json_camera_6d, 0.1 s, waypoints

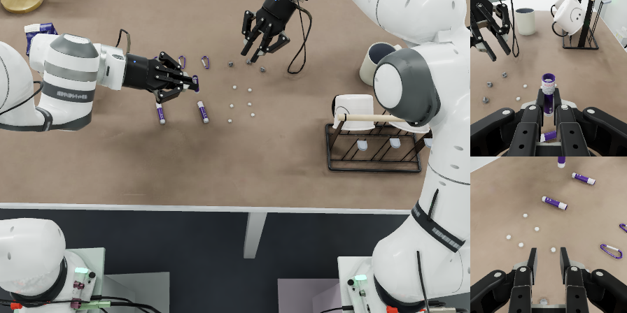R 38 -259 1090, -51 77 37, -72 -62 30, 29. L -102 -173 1020, 91 13 40, 5 91 -40, 12. Camera 998, 1 -40 -91
{"right": {"position": [0.038, -0.259, 1.090], "rotation": [-0.462, 0.118, -0.879, -0.724, -0.623, 0.297], "gripper": 0.029}, "left": {"position": [-0.102, -0.173, 1.020], "rotation": [0.414, -0.384, -0.825, 0.046, 0.914, -0.403], "gripper": 0.012}}

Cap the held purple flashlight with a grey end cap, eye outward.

{"right": {"position": [0.078, -0.268, 1.142], "rotation": [-0.435, 0.136, -0.890, -0.742, -0.614, 0.269], "gripper": 0.029}, "left": {"position": [-0.102, -0.173, 1.020], "rotation": [0.414, -0.384, -0.825, 0.046, 0.914, -0.403], "gripper": 0.000}}
